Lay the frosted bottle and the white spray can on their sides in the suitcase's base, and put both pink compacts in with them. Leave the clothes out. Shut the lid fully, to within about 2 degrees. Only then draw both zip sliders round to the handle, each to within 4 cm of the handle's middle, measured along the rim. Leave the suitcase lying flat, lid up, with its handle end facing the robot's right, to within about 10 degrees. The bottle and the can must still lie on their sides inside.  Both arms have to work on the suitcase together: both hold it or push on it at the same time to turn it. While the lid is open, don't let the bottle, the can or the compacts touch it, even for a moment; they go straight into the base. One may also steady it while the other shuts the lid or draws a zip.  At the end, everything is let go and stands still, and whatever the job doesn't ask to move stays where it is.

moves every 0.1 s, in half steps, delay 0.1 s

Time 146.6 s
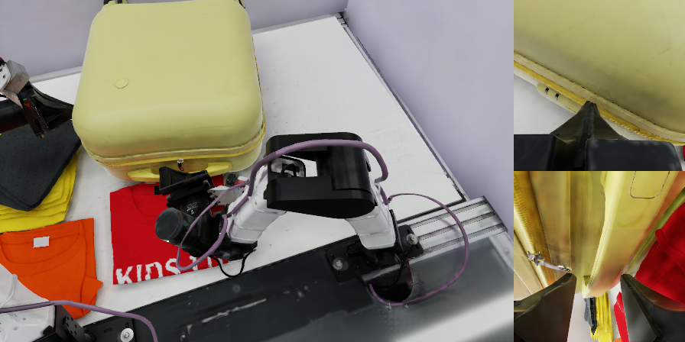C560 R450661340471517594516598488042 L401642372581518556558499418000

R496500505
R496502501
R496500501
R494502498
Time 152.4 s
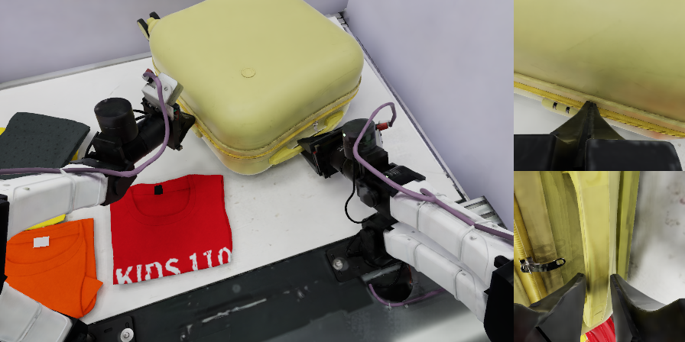C560 R525662359469554579531584455022 L464645367556523580582500443000

R489492496506484508490 L539476483508502494500
R485492495506484508490 L535476484508502494500
R481492494505484510490 L530476484507504492500
R479492493505486510490 L528476486507504492500
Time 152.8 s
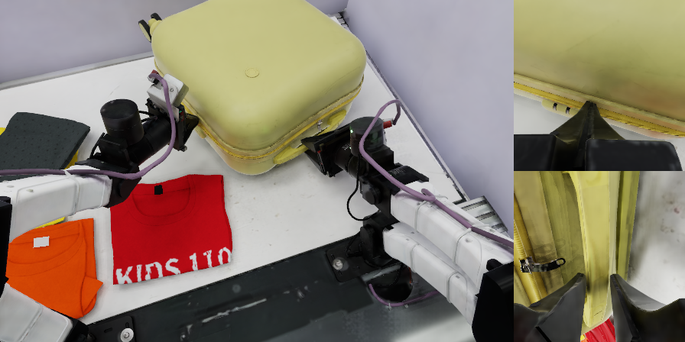C560 R527662360468554578532584456022 L466645367555523580582501443000

R477492495505486510490 L528476486507504492500
R475492494505486510490 L525476487508504494500
R475492494505486510490 L525476487508504494500
R475492494505486510490 L525478487508506494500
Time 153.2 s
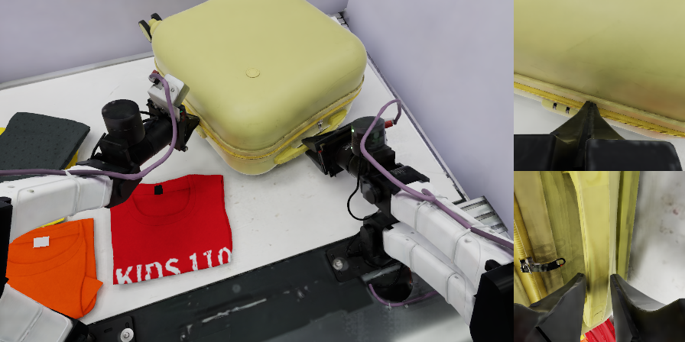C560 R527662360468554578532584456022 L466645367554523581583501444000

R477492495505488510490 L523478488506506494500
R478492495506490508490 L522478490506508494500
R480490496504490508490 L519478493506508494500
R480492496504490508490 L516480497506506495500
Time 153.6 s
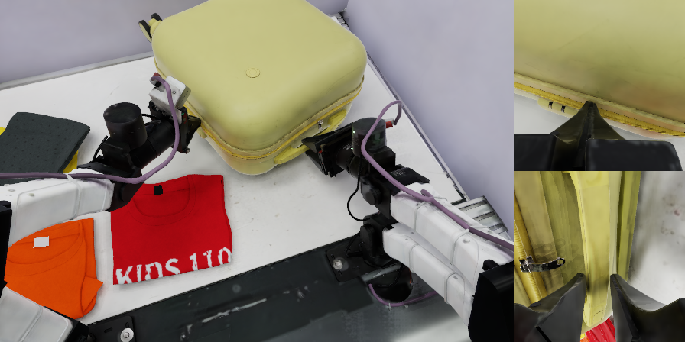C560 R527662360467552578531585457022 L467645365554522581583500444000

R480492496504490508490 L516480497506506495500
R480492496504490508490 L515482499506506495500
R480492496502490507490 L513482498506506495500
R481492494503490505490 L513482498506506495500
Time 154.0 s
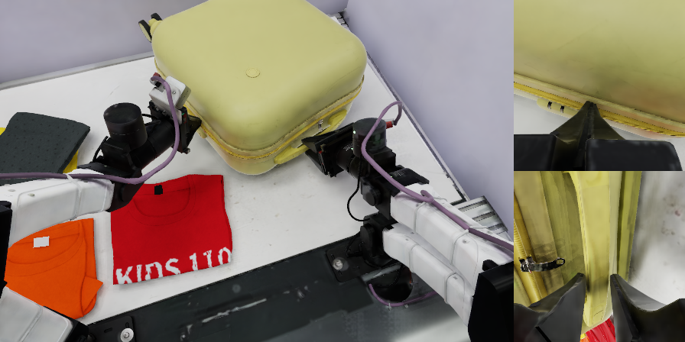C560 R527662360467552579531585457022 L467644365554522581583500444000

R481492494503490505490 L513482498506506495500
R481490494503490505490 L513482498506506495500
R481492494503490505490 L513482498506506495500
R481492494503490505490 L513482498506506495500
R481492494503490505490 L513482498505506497500
R481492494503490505490 L513482498505506497500
R481492494503490505490 L513482498505506497500
R481492494503490505490 L509480492507506498540
R481492494503490505490 L504480487505506497540
R481492494503490505490 L494476473506508495540
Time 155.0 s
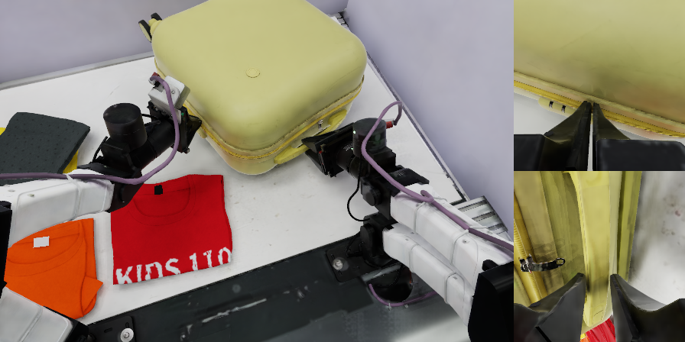C560 R527662360467552579531585457022 L465644365551521583585500447037

R481492494503490505490 L496476461504514493540
R481492494503490505490 L467478464497508489540
R481492494503490505490 L432486476490498486538
R481492494503490505490 L404496505479490479515
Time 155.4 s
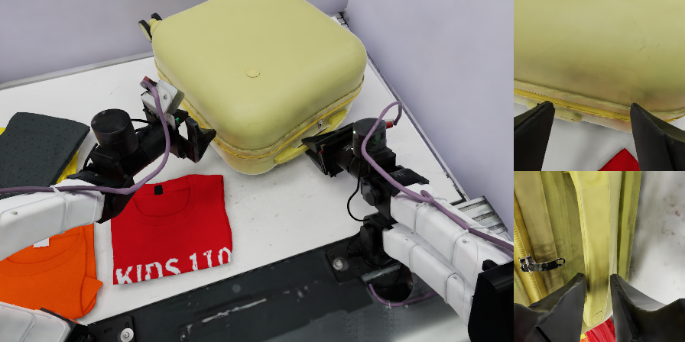C560 R527662360467552579531585457022 L469637359562514577578497438080

R481492494503490505490 L382512528469482473508
R481492494503490505490 L388524548462482467500
R481492494503490505490 L402524557457484463500
R481492494503490505490 L420522575456486459500
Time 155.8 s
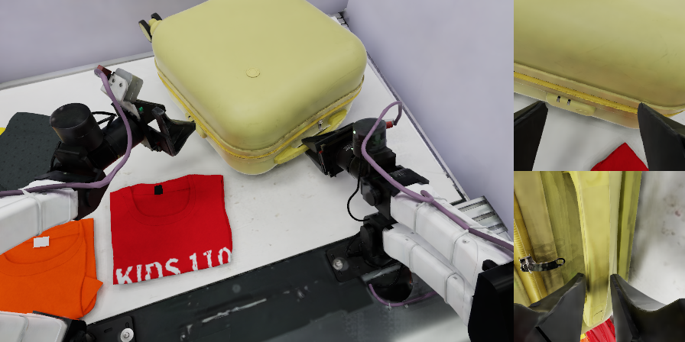C560 R527662360467552579531585457022 L457633360563510577577480440090

R481492494503490505490 L424520587456484459500
R481492494503490505490 L425524592455484456500
R481492494503490505490 L422526593455482456500
R481492494503490505490 L418526594456480454500
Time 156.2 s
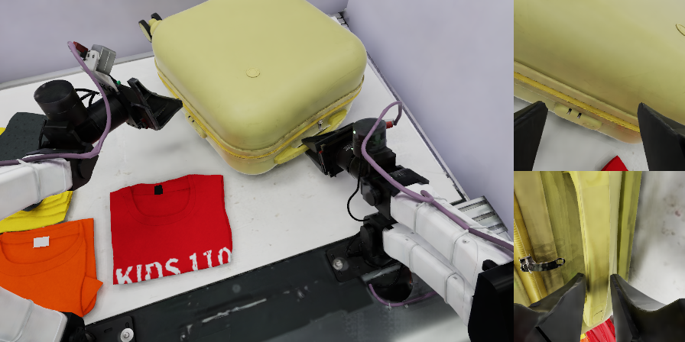C560 R527662360467552579531585457022 L451631371564508576571456445090

R481492494503490505490 L416524593458480455500
R481492494503490505490 L414522592458480455500
R481492494503490505490 L412522592458480455500
R481492494503490505490 L412522594456480454500
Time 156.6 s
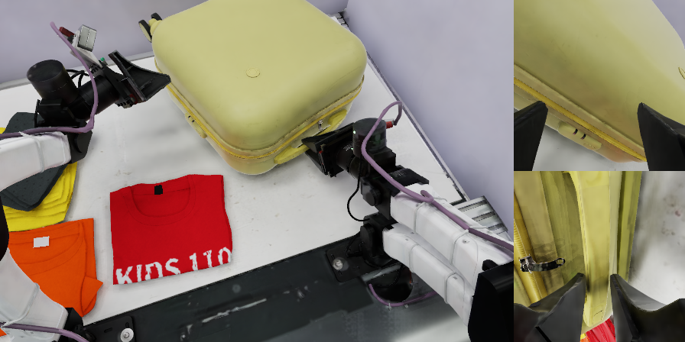C560 R527662360467552579531585457022 L446629383565505576559433454090

R481492494503490505490 L411526596456480453500
R481492494503490505490 L411530596454480452500
R481492494503490505490 L409536595452478451500
R481492494503490505490 L410536593452478451500
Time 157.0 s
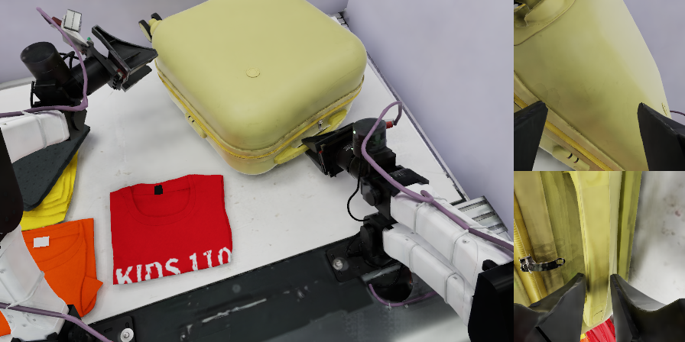C560 R527662360467552579531585457022 L440627394565501576543417465090

R481492494503490505490 L410534591454478452500
R481492494503490505490 L419538569461480465500
R481492494503490505490 L423542564462480467500
R481492494503490505490 L428544561462480469500
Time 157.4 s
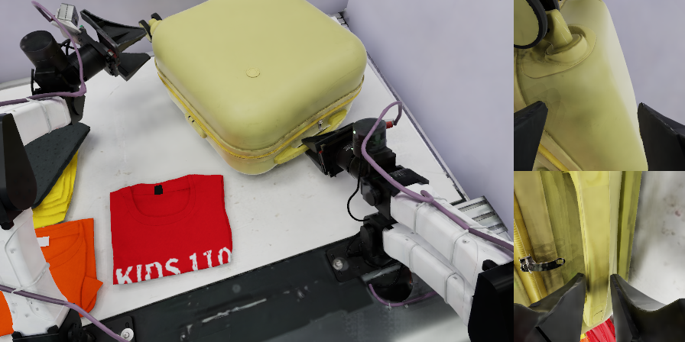C560 R527662360467552579531585457022 L437625404564497577524406477090

R481492494503490505490 L427542565463478471500
R481492494503490505490 L427548557467478479500
R481492494503490505490 L429554553466478481500
R481492494503490505490 L429554551470478482500
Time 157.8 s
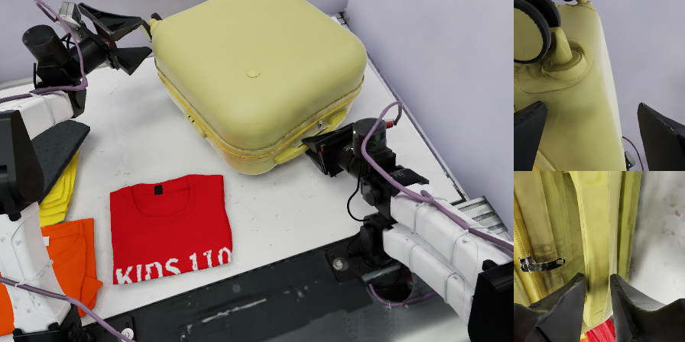C560 R527662360467552579531585457022 L436624409564495576512402484090

R481492494503490505490 L429554553469478484500
R481492494503490505490 L429556551471476485500
R481492494503490505490 L430556547473478487500
R481492494503490505490 L433556546473478487500
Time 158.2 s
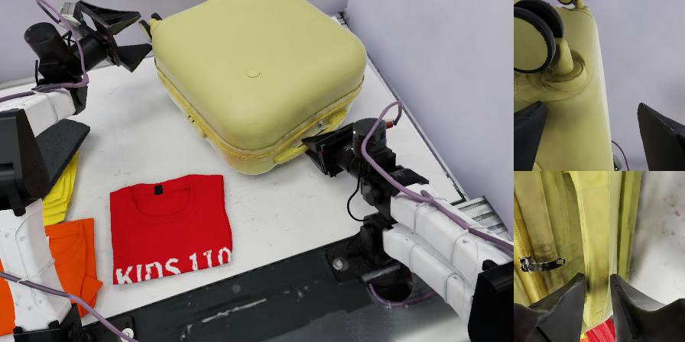C560 R527662360467552579531585457022 L435623412564494576505401488090

R481492494503490505490 L434554548473478487500
R481492494503490505490 L436556545474478490500
R481492494503490505490 L435558540477478495500
R481492494503490505490 L436558536478478497500
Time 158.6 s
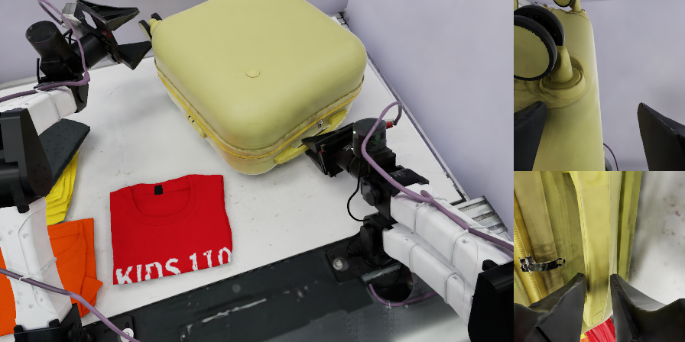C560 R527662360466552579531585457022 L435623414564494576500400492090

R481492494503490505490 L437558534479478500500
R481492494503490505490 L437558534479478500500
R481492494503490505490 L437560534479478500500
R481492494503490505490 L440556531481478500500
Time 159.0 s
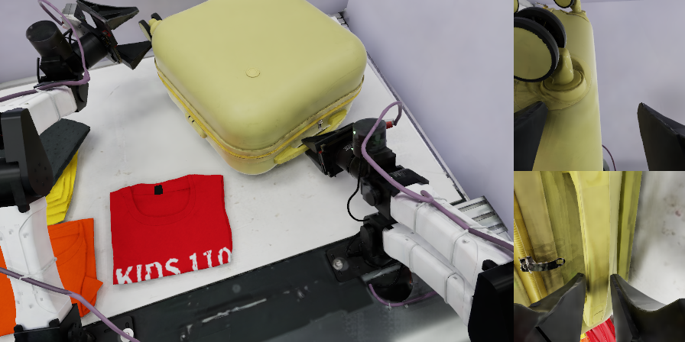C560 R527662360466552579531585458022 L434624415563494577499400494090

R481492494503490505490 L451546522485482501500
R481492494503490505490 L471526512491488501500
R481492494503490505490 L494506505
R481492494503490505490 L509498499
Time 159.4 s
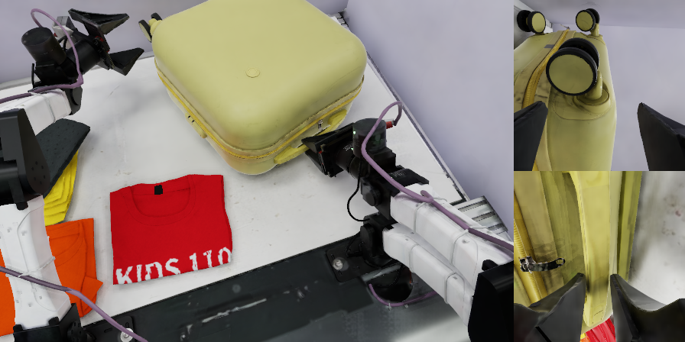C560 R527662360466552579531585458022 L426631418556501583498400502090

R481492494503490505490 L512496495
R481492494503490505490 L512494495
R481492494503490505490 L509494497
R481492494503490505490 L506494495
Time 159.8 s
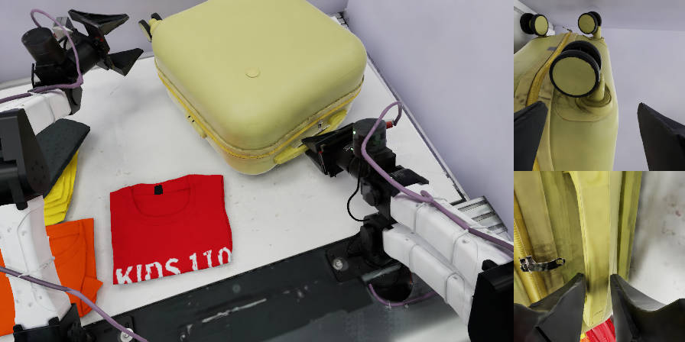C560 R527662360466551579531585458022 L426631419555501584499400502090

R481492494503490505490 L506494495
R481492494501490504490 L506494495
R481492494503490505490 L505494497
R481492494503490505490 L505494497
R481490494503490505490 L503494497
R481492494501490504490 L501494498
R481492494501490504490 L501494498
R481492494503490505490 L499494497
R483490495503492505490 L501494498
R483490495503492505490 L501496498
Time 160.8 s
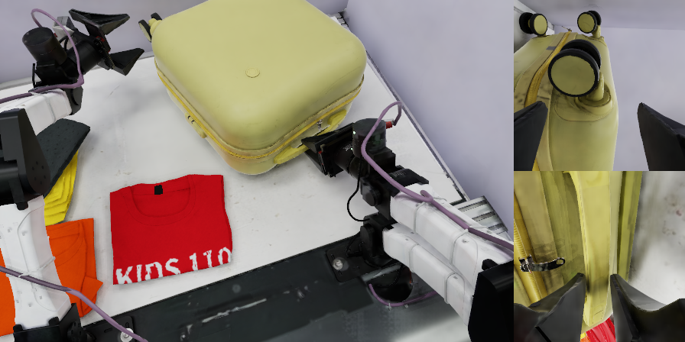C560 R527662360466551579531585458022 L426631419555501583499400501090

R483492495501492504490
R485492495501492504490
R487492496501492504490
R489492496503494503490
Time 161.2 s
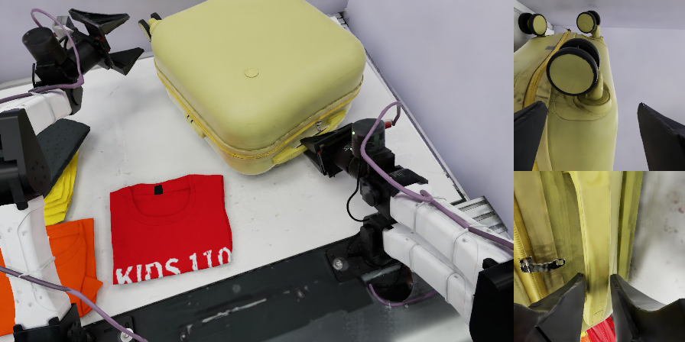C560 R526662360465551578531585458022 L426631418555500583499400501090

R489492496501494503490
R490492497501494503490
R490492497501494503490
R492492498501494503490 L500496500
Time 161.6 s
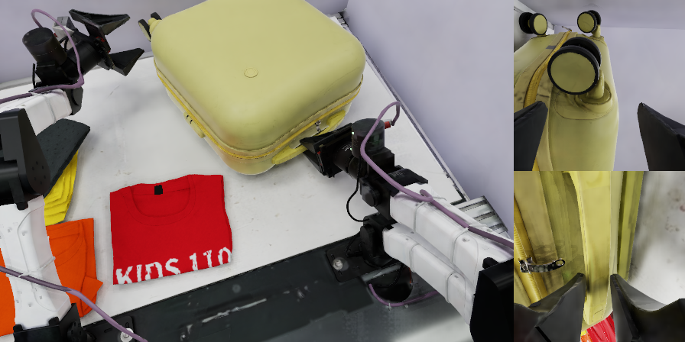C560 R526662360465551578531585458022 L426631418555501583499400501090

R492494498 L500496500
R496494501 L498496499
R497494501 L498496499
R499492502
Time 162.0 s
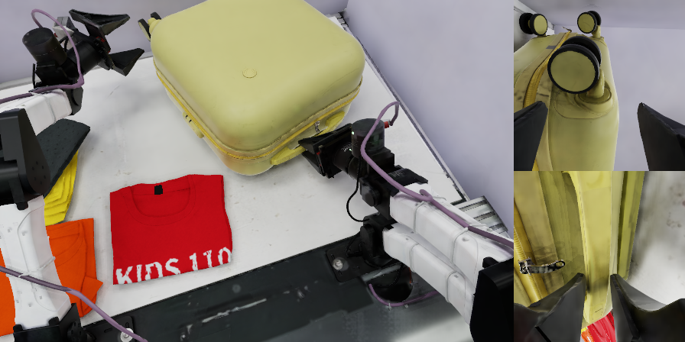C560 R525662359462551577530585458022 L426631418555501583499400501090

R501494504
R501494504
R503494505 L500496500
R505494506
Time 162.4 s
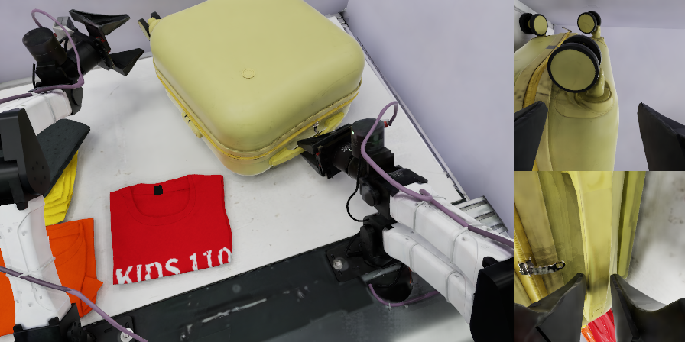C560 R525662358461551576530585458022 L426631418555501583499400501090

R505494506
R505494506 L501500503
R505494506 L504502508500502500500
R505494506 L509510518500504500500
R505494506 L514516528500508500500
R505494506 L524524543500508500500
R505494506 L532554552492508499500
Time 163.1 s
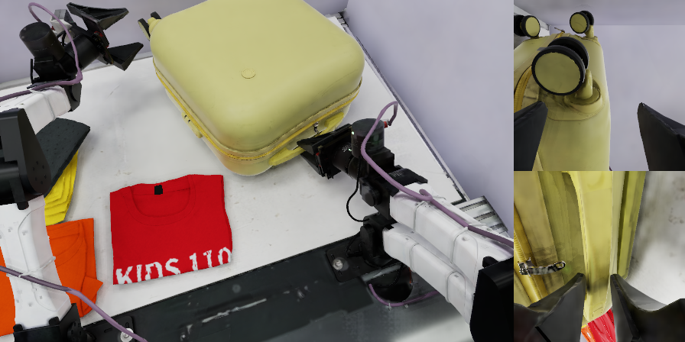C560 R524662358461551576531585458022 L427626420557497582500400496090

R505494506 L535580555484506499500
R503494505 L534586551480504498500
R503494505 L528574544482502498500
R505494506 L521562532484500499500
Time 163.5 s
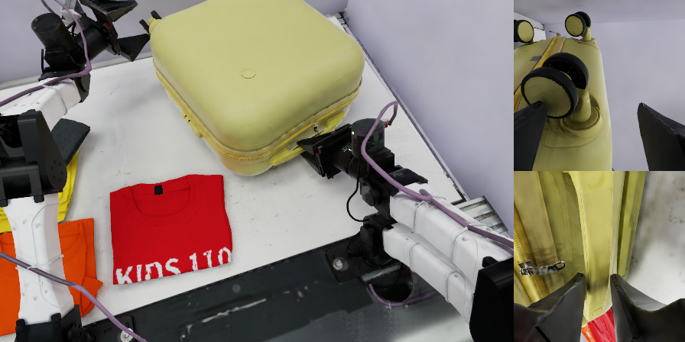C560 R524662358461552576531585458022 L432628427560496580500400495090

R503494505 L518554529486500498500
R503494505 L516550528488498498500
R503494505 L516548530490498499500
R503494505 L516550530490498499500
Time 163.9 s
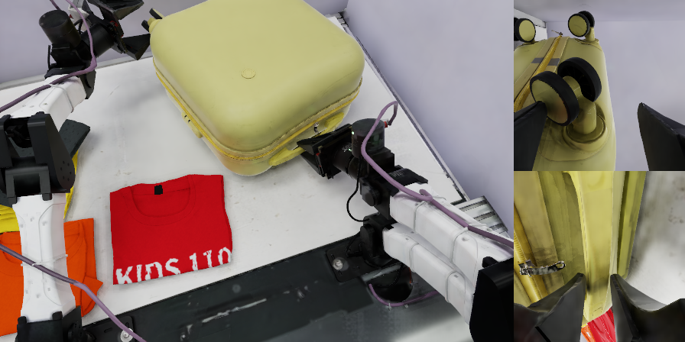C560 R524662358461552576531585458022 L434628429561497579500400497091

R503494505 L514550528490498499500
R502494507 L512550527490496499500
R502496507 L511550526490496499500
R502496507 L507550523490496499500
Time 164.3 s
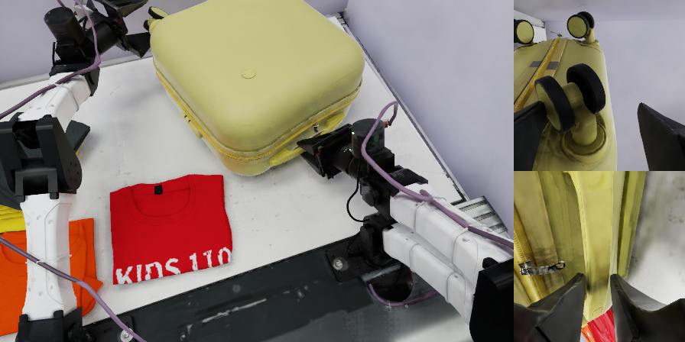C560 R524662358461552576531585458022 L435628431562497579500400497091

R502496507 L506550521490496499500
R502494507 L503550516490496499500
R502494507 L501550515490496499500
R503496505 L501550515490496499500
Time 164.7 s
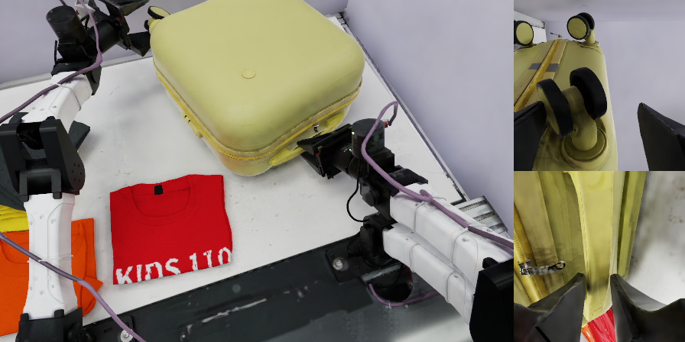C560 R524662358461552576531585458022 L436628431562497579500400497091

R503496505 L501550515490496499500
R503496505 L502548513490496499500
R503496505 L499540508490496499500
R503496505 L496522505494498500500
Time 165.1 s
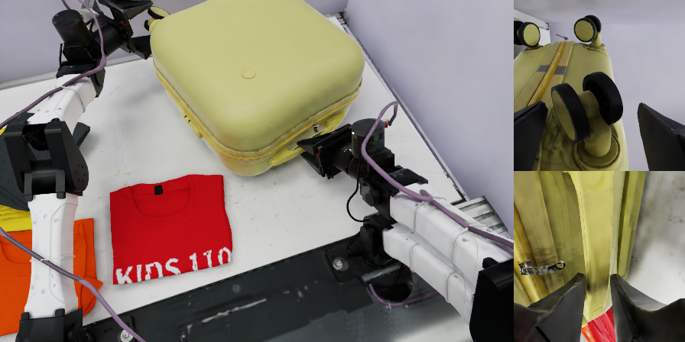C560 R524662358461552576531585458022 L437634433561500580499400501091

R503496505 L496502501
R503496505 L496494499
R503496505 L498492499
R501496504 L498492499
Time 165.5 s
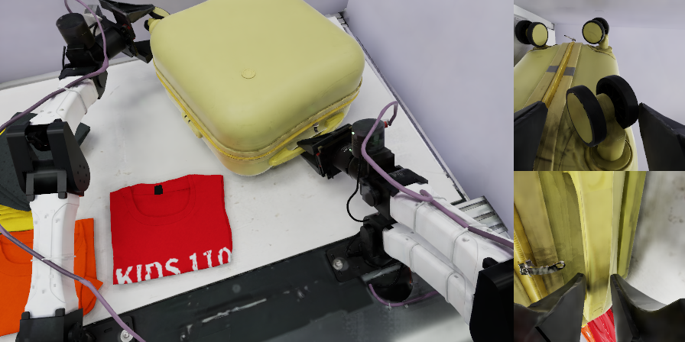C560 R524662358461552576531585458022 L437635433560501580499400502091

R501496504 L501492498
R501496504 L501494498
R501496504 L503496499
R501496503
R501496503
R501496503
R501496503
R501496503
R501496503
R501496503 L500498500502500501460
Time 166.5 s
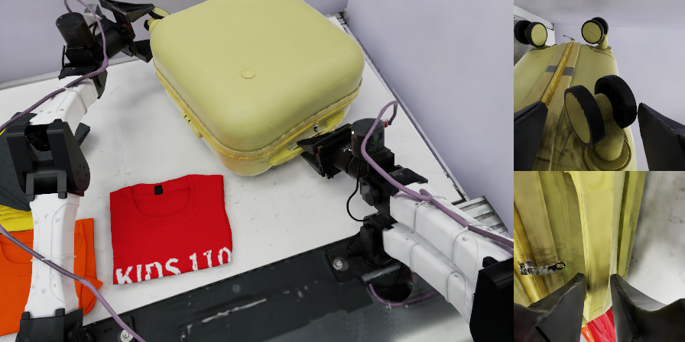C560 R524662358461552576531585458022 L437635433560501580499400502091

R501496503 L500498500502500501460
R501496503 L500498500502500501460
R499496502 L501522498494500500464
R499496502 L501524498492500499467
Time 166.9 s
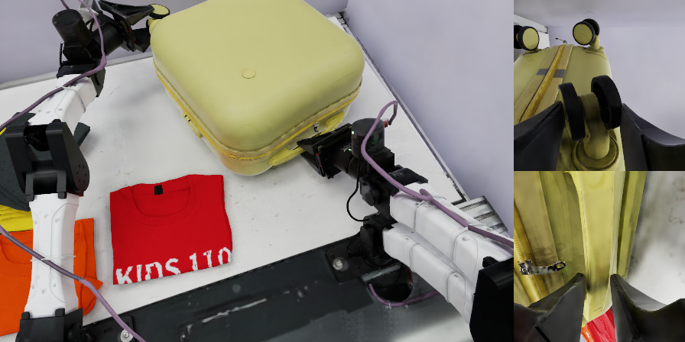C560 R525662358461552576531585458022 L436631434560497580499400497053

L503526499489500501469
R499496502 L503528499489500501469
R499496502 L503526499489500501470
L502526501489500501490
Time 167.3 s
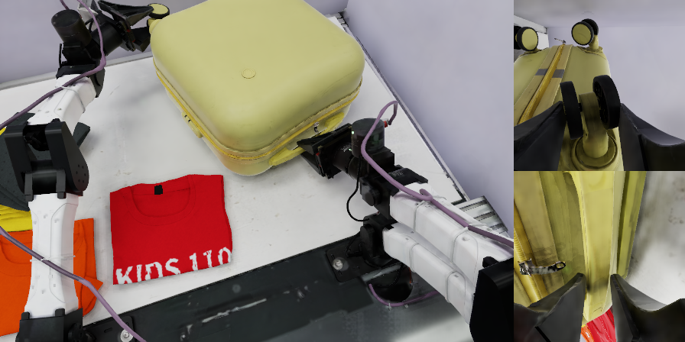C560 R525662358461552576531585458022 L436631433560497580499400497051

R499496502 L502526501491500501490
L504526501492500499490
L502524501492500499490
R505496504502500501490 L500524494492500499490
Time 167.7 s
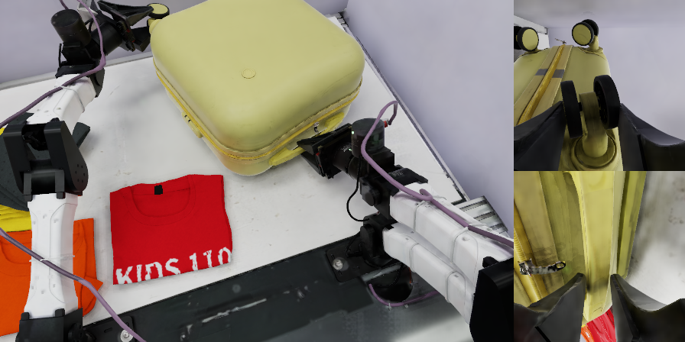C560 R525662358461552576531585458022 L436631433559497581499400497050

R508496507504498499490 L497524484494498500490
R519496512505494497490 L487524462494494500490
R526496519508490496490 L481524441496494501473
R530498524508484494490 L476526423497492501474
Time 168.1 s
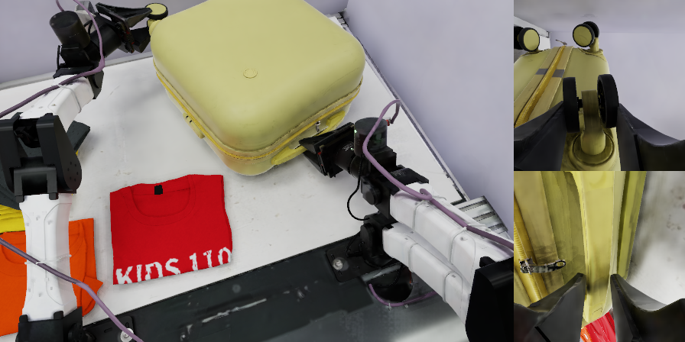C560 R527662360462551577533585460022 L435631431555499584499400499047

R527496527508476496490 L473526412498494499475
R513496519504474499490 L481526427498500499475
R506496521505468504490 L484526424499498497490
R506496527506464506490 L484526419497496497490
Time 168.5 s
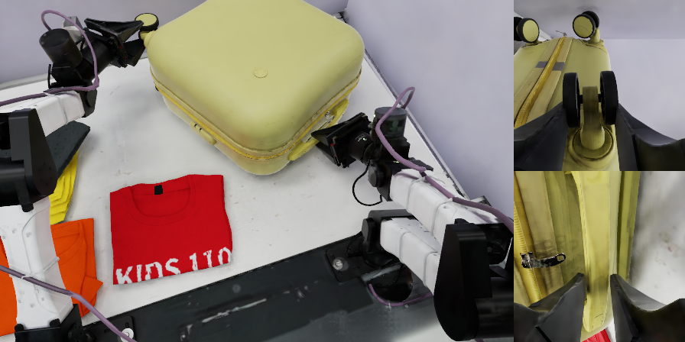C560 R534662365461551577538585463022 L431631420547499588501400499045

R503496524506468506490 L486524426
R504494533509462511490 L490522419496498499490
R502494534507458517490 L494526420494496498490
R495494523507458519490 L496524427496496499490
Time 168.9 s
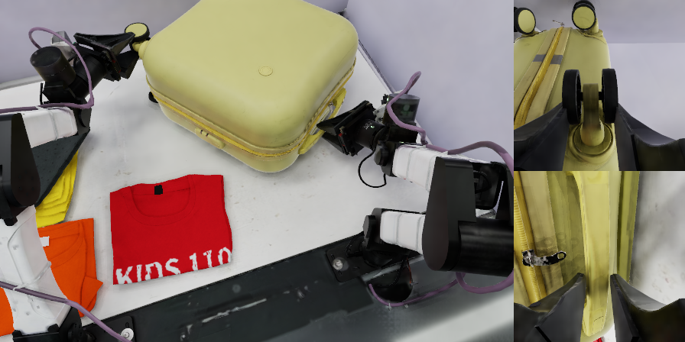C560 R538662374452548573543586472022 L428630408539498592500400497044

R491494529507454523490 L498522422496494499490
R485494527504452528490 L500526420496492499490
R481494515502454528490 L501526429496492499490
R479494521501454530490 L505522424496490501490
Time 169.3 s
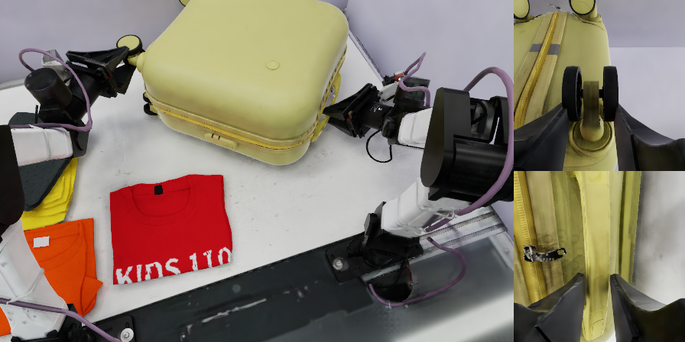C560 R541662385442543569544588482022 L427630397533497594499400497043

R476496517499454529490 L507526425494488500490
R476494509497458529490 L506524435494490500490
R474496517498458527490 L514522429494488500490
R474496517494460525490 L519524428494486500490
